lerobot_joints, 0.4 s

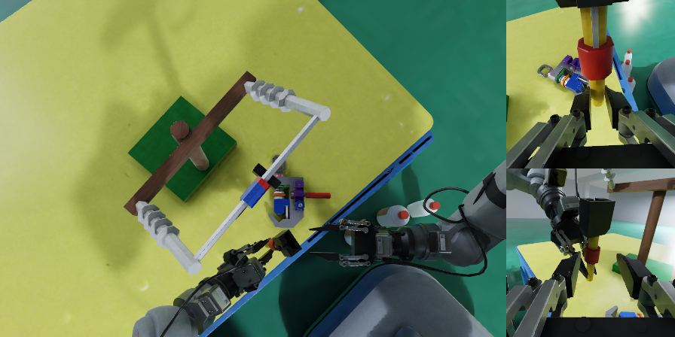R joints -166 -46 62 115 28 46 62, 383 1 187, 69 72 1, 72 -69 7, 46. L joints 4 -35 50 -90 -35 -1 55, 434 69 118, -3 -77 -64, -98 13 -11, 16. Camera 463 91 957, 14 -13 -98, -67 -74 0
{"right_j1.pos": -165.5, "right_j2.pos": -46.0, "right_j3.pos": 61.8, "right_j4.pos": 115.0, "right_j5.pos": 28.4, "right_j6.pos": 46.5, "right_j7.pos": 61.6, "right_grip.pos": 46, "left_j1.pos": 3.5, "left_j2.pos": -35.1, "left_j3.pos": 49.7, "left_j4.pos": -89.9, "left_j5.pos": -35.1, "left_j6.pos": -1.4, "left_j7.pos": 55.1, "left_grip.pos": 16}

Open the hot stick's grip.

{"right_j1.pos": -171.4, "right_j2.pos": -45.2, "right_j3.pos": 68.8, "right_j4.pos": 113.4, "right_j5.pos": 33.1, "right_j6.pos": 46.5, "right_j7.pos": 56.2, "right_grip.pos": 46, "left_j1.pos": 8.1, "left_j2.pos": -34.2, "left_j3.pos": 46.5, "left_j4.pos": -90.7, "left_j5.pos": -40.3, "left_j6.pos": -1.1, "left_j7.pos": 53.2, "left_grip.pos": 0}
